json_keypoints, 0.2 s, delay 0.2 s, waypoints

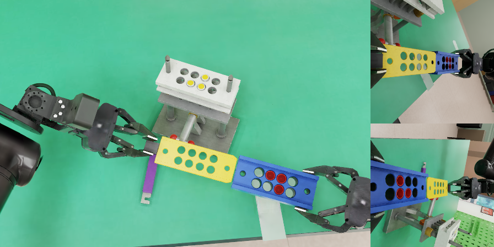R 385 -177 109, 38 87 -32, 91 -31 26, 62. L 477 108 139, -15 -85 -50, -91 32 -26, 22. Camera 150 52 831, 47 -2 -88, -5 -100 0
{"right": {"points": [338.8, -280.7, 147.0, 347.3, -163.8, 98.5, 422.5, -189.3, 119.7]}, "left": {"points": [495.5, 210.3, 199.9, 458.2, 114.8, 134.2, 496.2, 101.7, 144.8]}}

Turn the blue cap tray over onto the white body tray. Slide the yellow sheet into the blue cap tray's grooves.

{"right": {"points": [338.1, -280.2, 146.3, 365.7, -169.7, 103.2, 403.7, -182.9, 113.9]}, "left": {"points": [489.2, 193.6, 199.2, 461.4, 95.0, 135.9, 479.7, 88.6, 141.0]}}
